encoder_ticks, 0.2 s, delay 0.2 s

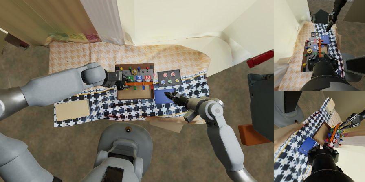R joints -19 24 -26 102 -9 27 -54, 471 -196 174, 23 59 -78, 52 60 61, 14. L joints -50 -57 108 -97 -86 22 27, 490 18 208, 10 -50 -86, -98 -19 -1, 23. Camera 364 -40 1082, 10 2 -99, 18 -98 0
1831,2317,1748,3212,1949,2352,1439,14,1481,1398,3278,945,1075,2303,2351,23

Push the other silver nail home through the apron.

1872,2355,1738,3226,1751,2541,1357,16,1481,1398,3278,945,1075,2303,2351,22
